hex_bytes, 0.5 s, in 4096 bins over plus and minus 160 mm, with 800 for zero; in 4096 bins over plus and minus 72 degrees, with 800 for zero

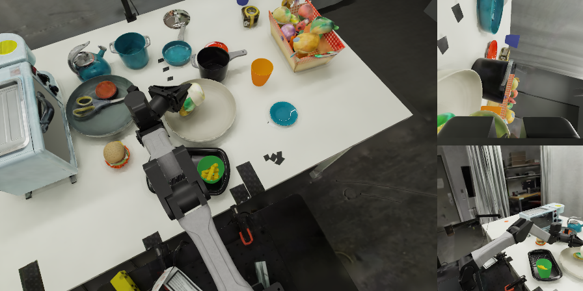R -95 650 493, 48 10 87, -13 -97 19, 3. Camera 758, 0 91 40, 100 0 0

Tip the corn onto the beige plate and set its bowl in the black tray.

8018058067FF800805FFF
